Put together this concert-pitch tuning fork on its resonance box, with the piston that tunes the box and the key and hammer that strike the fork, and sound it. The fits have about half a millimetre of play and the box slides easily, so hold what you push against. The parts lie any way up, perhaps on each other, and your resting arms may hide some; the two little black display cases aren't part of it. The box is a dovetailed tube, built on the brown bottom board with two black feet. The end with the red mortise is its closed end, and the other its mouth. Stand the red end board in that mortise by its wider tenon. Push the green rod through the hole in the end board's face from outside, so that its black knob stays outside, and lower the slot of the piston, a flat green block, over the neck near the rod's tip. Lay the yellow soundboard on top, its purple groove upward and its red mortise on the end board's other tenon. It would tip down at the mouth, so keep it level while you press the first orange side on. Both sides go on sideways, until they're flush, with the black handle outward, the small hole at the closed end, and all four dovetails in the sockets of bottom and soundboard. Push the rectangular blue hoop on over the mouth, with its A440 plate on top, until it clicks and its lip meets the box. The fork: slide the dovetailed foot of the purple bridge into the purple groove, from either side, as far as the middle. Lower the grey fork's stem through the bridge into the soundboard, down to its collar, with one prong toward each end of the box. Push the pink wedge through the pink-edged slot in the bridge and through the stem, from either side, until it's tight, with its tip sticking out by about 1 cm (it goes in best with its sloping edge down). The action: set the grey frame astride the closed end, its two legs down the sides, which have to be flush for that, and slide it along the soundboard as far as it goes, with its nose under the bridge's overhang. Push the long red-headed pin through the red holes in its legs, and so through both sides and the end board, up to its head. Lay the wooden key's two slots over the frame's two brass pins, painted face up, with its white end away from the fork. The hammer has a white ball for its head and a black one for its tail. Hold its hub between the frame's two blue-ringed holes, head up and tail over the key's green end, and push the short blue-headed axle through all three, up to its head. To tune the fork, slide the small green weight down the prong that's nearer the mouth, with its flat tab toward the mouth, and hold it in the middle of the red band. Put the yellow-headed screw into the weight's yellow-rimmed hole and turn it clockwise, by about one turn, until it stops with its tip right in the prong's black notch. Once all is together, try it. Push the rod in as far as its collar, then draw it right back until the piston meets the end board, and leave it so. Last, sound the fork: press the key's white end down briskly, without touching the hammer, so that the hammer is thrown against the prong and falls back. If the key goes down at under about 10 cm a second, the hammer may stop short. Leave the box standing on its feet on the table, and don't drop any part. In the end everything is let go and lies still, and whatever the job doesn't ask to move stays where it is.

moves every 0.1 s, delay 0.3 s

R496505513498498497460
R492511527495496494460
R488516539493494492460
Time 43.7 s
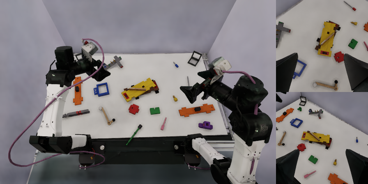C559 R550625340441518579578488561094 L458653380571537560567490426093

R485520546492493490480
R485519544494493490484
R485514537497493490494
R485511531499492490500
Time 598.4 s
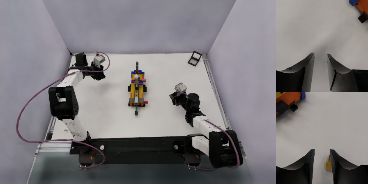C559 R556719378461532586588486545032 L438715416553565555576493435028

R514512491489510504500 L446508523489471508500
R506505495494505502500 L459506517492478506500
R503500498497502501500 L462505514493479505500
R502497500 L465504512493481505500
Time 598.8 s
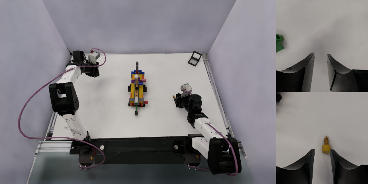C559 R564725374473544586595499531032 L426718423534574558589494456028

R502495501 L465502515494481505500
R501494502 L471500513497485504500
R501495502 L473501509497487503500
R501498501 L476500508497488503500
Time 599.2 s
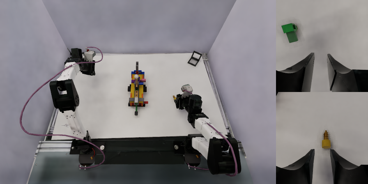C559 R564726373474546585596501529032 L419720426522580556595496469028

L476498511498489503500
L477499511499489503500
L479499509499490503500
L480499509499490503500
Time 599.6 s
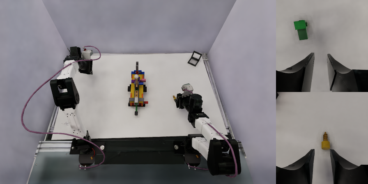C559 R564725373474546585596500529032 L413721427514583554598497479028

L480498510499491503500
L480498510499491503500
L483497508500493502500
L486497507501494501500
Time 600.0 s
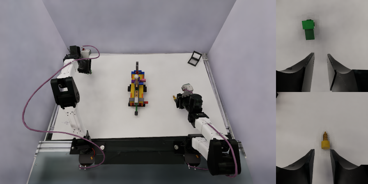C559 R564725373474546585596500529032 L410722429509585553599499485028

L488496506501495501500
L489495507502496501500
L489495507502496501500
L489495507502496501500
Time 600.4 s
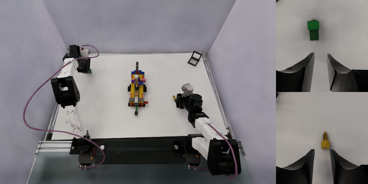C559 R564725373474546585596500529032 L408723429506586551599500488028

L490496506502496501500
L493498504
L498500502
hold
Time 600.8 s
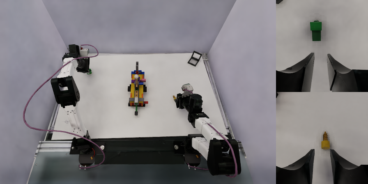C559 R564725373474546585596500529032 L407722430505585552600500490028

L501500502
L501499502
L501498502
L502498502
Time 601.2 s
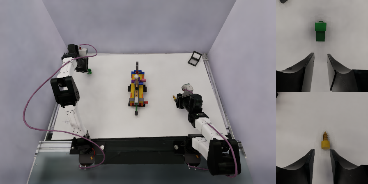C559 R564725373474546585596500529032 L405722431503585552600501493028

L501498502
L501499501
L501499501
L502499501
hold
R500509505501500500510 L502510506500502500514
R501517509501500500510 L502519509500502500514
R501518508501500500507 L502520509500502500510
R500521506 L503523509
R499516504 L503519508500503500500
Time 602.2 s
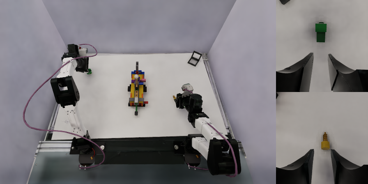C559 R564725374474545586596500529038 L405722431503585553600501493036

R499511507504500500500 L504517508500503500500
R499513505 L504517507500504500500
R499510502 L505512505500504500500
R498507502 L504508505500504500500
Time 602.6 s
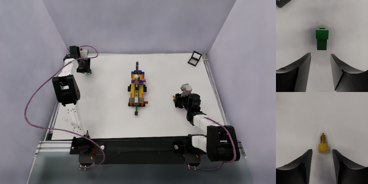C559 R565731377475546585596501528042 L405729434503585552600501493041

R498508501 L505506506501503500500
R498510499 L505506506501503500500
R497513498 L505509505500503500500
R497513497 L505510504500503500500
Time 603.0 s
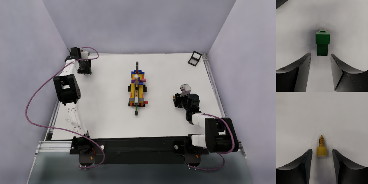C559 R565733379475544586596500528042 L404733435503585552600501492041

R497512497 L505509504500503500500
R497509496 L505506503500503500500
R497506495 L505504502
R497504495 L505502502
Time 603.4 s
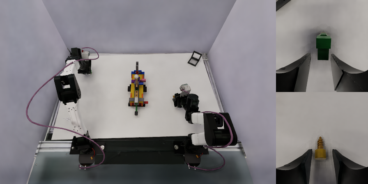C559 R565736380476545586596500527042 L404735436503585552600501492041

R497505494 L505501502
R497507494 L505501502
R498507494 L505502500
R498504496 L504502499
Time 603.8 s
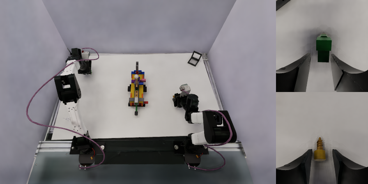C559 R565735380476544587596499527042 L404735437503585552600501492041

R498502498 L503501499
R498500499 L501501499
R498500500
hold
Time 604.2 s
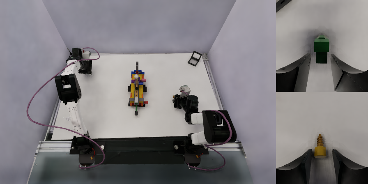C559 R565737379476545586596500527042 L405735437504585552600501490041

hold
hold
hold
R498501499500500500460 L500501499500500499460
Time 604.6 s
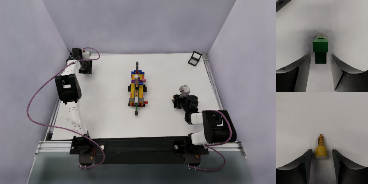C559 R565737379475545586596500528042 L406735437505585552599501490041

R497501499500500500460 L500501499500500499460
R497501499500500500472 L500501499500500500470
R499501499500500500479 L501501499499500500480
R500501500500500500479 L501501499500500500480
R501501500500500500479 L499501499500499500480
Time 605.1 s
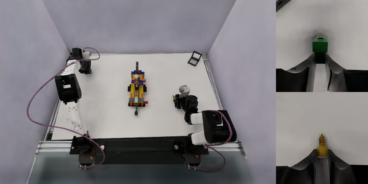C559 R564737379475544586596500528022 L406735437505585552599501489020

hold
hold
R500493499 L500495499
R501485499 L500489499
